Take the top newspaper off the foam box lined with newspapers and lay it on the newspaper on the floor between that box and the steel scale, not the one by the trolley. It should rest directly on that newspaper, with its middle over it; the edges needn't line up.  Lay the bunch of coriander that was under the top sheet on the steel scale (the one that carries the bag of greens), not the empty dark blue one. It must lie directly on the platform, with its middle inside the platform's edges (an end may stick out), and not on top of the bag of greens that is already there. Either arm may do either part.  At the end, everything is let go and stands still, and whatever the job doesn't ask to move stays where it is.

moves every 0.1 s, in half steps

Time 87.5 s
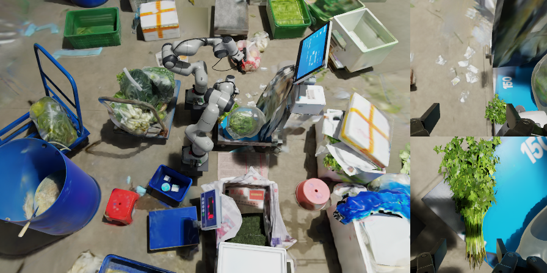C563 R555999597499599483576490436070e528884518 L584941638544590501495504400088e435889625

R492504496505508496500
R497508503506508498500
R498508507506508498500
R499506504504506499500
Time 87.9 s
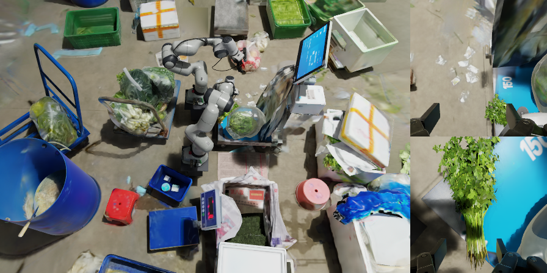C563 R554999597499599484574491434070e528883518 L584941638544590501495504400088e435889625

hold
hold
hold
hold
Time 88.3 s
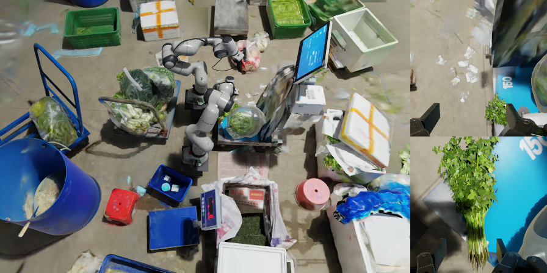C563 R554999597499599485573491432070e528883518 L584941638544590501495504400088e435889625

hold
hold
hold
hold
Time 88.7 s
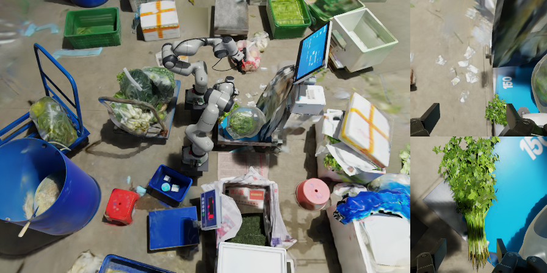C563 R554999597499599485573491432070e528883517 L584941638544590501495504400088e435889625

hold
hold
hold
hold
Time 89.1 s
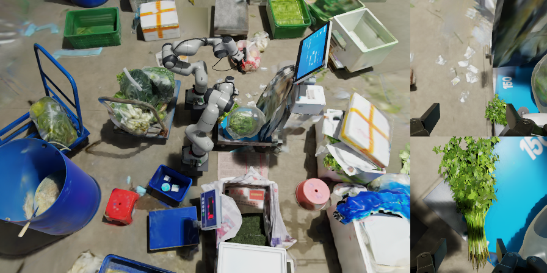C563 R554999597499599485573491432070e528883517 L584941638544590501495504400088e435889625

hold
hold
hold
hold
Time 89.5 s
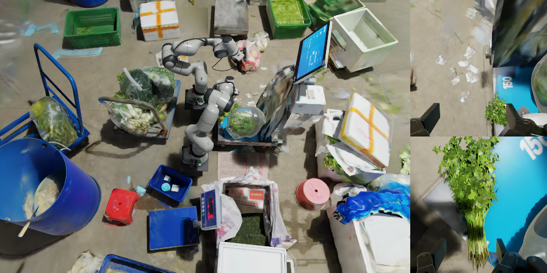C563 R554999597499599485573491432070e528883517 L584941638544590501495504400088e435889625

done
